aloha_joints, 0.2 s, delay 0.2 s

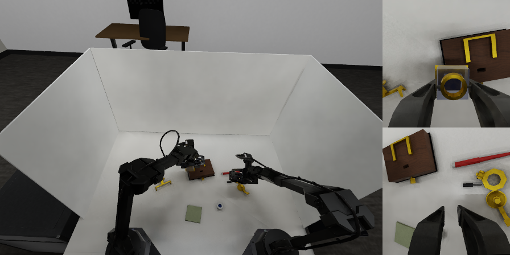R joints 10 -4 52 40 22 -20, 311 -182 121, 34 33 -88, -1 -94 -35, 19. L joints -37 23 10 13 45 -47, 392 45 108, 26 0 -97, 3 -100 1, 44. Camera -114 69 943, 70 -3 -72, -1 -100 3
[-0.638, 0.400, 0.180, 0.235, 0.779, -0.820, 0.64, 0.166, -0.075, 0.910, 0.698, 0.392, -0.357, 0.28]

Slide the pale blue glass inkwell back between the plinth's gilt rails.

[-0.730, 0.523, -0.004, 0.300, 0.913, -1.141, 0.46, 0.166, -0.075, 0.910, 0.698, 0.392, -0.357, 0.28]
